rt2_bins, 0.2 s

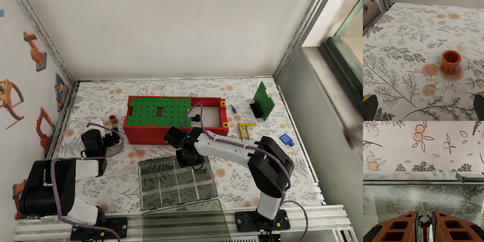R 229 -40 48, 13 0 -99, 13 -99 2, 13. L 386 339 65, 88 19 -43, 20 -98 -1, 93. Camera -102 16 879, 54 -3 -84, -5 -100 1

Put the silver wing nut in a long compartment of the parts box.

0 127 127 129 128 129 127 186 128 128 128 128 128 128 0
